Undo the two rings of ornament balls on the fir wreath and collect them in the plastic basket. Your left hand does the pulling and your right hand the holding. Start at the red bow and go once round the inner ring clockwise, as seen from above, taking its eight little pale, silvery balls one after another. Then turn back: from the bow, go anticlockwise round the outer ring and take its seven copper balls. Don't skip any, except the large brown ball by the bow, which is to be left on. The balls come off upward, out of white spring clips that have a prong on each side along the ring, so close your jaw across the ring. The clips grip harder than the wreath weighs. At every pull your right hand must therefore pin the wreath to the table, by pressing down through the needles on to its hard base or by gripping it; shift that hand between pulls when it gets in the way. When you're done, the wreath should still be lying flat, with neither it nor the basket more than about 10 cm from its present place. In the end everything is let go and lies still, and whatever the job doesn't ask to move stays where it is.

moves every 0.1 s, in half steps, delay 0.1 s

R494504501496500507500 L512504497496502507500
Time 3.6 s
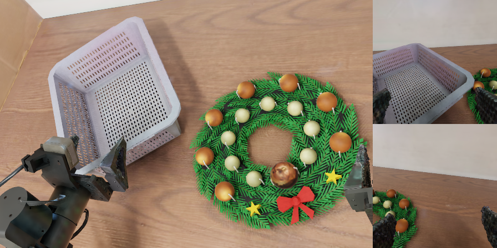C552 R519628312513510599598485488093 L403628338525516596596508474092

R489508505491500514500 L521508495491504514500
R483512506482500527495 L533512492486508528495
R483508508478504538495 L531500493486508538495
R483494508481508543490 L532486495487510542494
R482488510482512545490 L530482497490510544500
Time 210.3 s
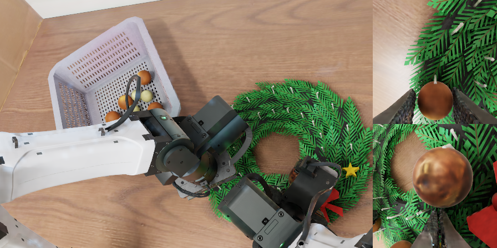C552 R473669313492577564571549450000 L443666328491596525596502527036

R514524480490498494500 L502498501500498500490
R512524481490498494500 L503490505500498500490
R512524483491500496500 L504482509500498502495
R512524481491500496500 L508466508502498500495
R514524480490498494500 L509456510504500499495
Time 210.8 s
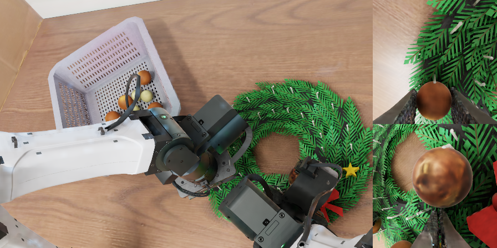C552 R473669313492576564571550450000 L442665328489597524596504527034

R514524480490498494500 L515458511505500495505
R512524481490498494500 L517456512504500493500
R512524481490498494500 L519458510503500493500
R512524481490498494500 L516464507
R512524483491498496500 L514466507503500495500
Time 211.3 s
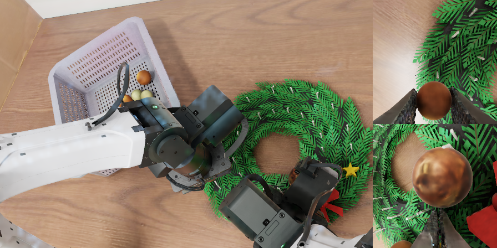C552 R473669313492576564571550450000 L442660328489596524596504528034

R512524483491498496500 L512468505503500495500
R514524480490498494500 L512468505503500495500
R513526478490498494500 L514468507503500495500
R514524480490498494500 L514472507503500495500
R514524480490498494500 L514478507503500495500
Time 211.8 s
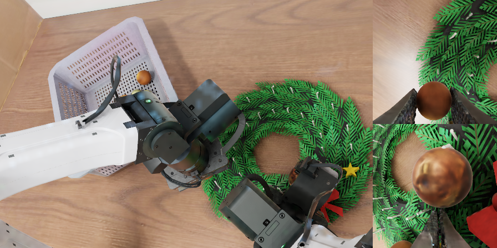C552 R473669314492576564571550450000 L442656328489596524596504528034

R514524480490498494500 L514482505503500495500
R512524481490498494500 L512484505
R512524481490498494500 L512484505
R512524481490498494500 L511488504
R512524481490498494500 L507492503
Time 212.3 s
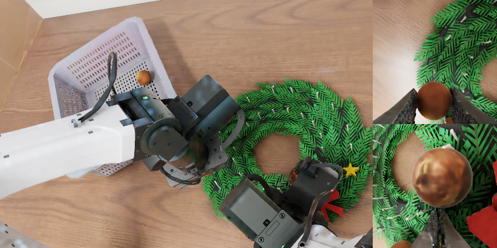C552 R473669314492576564571550450000 L443654329490596525596502528034

R512524481490498494500 L504496499
R512524481490498494500
R512524481490498494500
R512524481490498494500
R512524481490498494500
R512524481490498494500
R512524481490498494500
R512524481490498494500 L486490510
R512524481490498494500 L471480517498498499500
R512524481490498494500 L454466529495498495500
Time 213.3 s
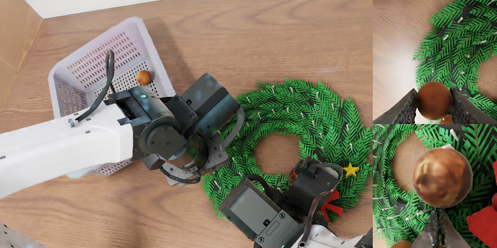C552 R473669314492576564571550450000 L443652329491596525596502528034

R512524481490498494500 L441460539493498496500
R512524481490498494500 L439460539493500496500
R512524481490498494500 L441462539492504494500
R512524481490498494500 L439466539490504494500
R512524481490498494500 L437468539490506494500
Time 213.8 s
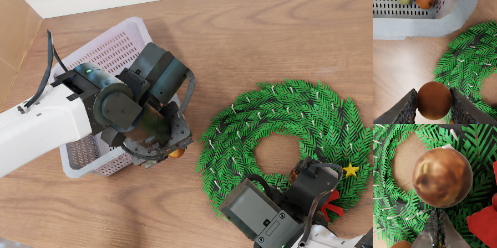C552 R473669314492576564571550450000 L430643337493598520594499535034

R512524481490498494500 L437472539490506494500
R512524481490498494500 L437474539490508494500
R512524481490498494500 L435480540490508494500
R512524481490498494500 L436486542490508494500
R512524481490498494500 L434504540488506495500
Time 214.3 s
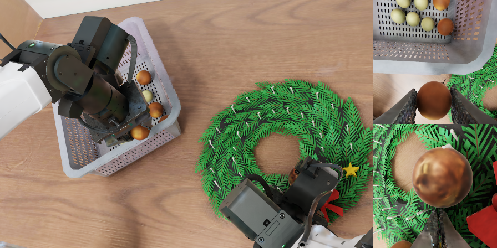C552 R473669314492576564571550450000 L417637344497599516593497537034

R512524481490498494500 L434520540486506495500
R512524481490498494500 L438548535485508495500
R512522483490498494500 L444562532485508495500
R512524483490498494500 L457578527486506495500
R512522481490498494500 L463592517483506496500
